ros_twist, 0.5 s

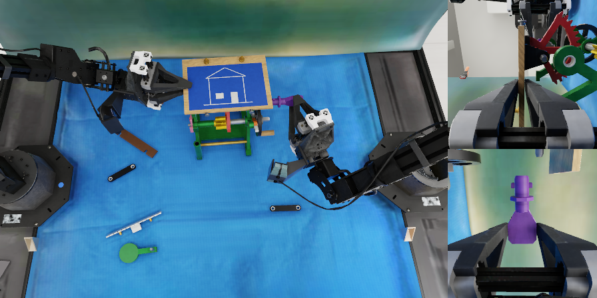R 122 -166 165, 95 30 -1, 1 -1 100, 31. L 148 72 210, -21 -98 0, 1 0 -100, 6. Camera -207 3 771, 36 -1 -93, -3 -100 0

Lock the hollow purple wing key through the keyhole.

right_twist: {linear: {x: 0.002, y: 0.000, z: 0.000}, angular: {x: 0.00, y: 0.00, z: 0.00}}
right_gripper: {position: 0.019}
left_twist: {linear: {x: 0.000, y: 0.000, z: 0.000}, angular: {x: 0.00, y: 0.00, z: 0.00}}
left_gripper: {position: 0.000}
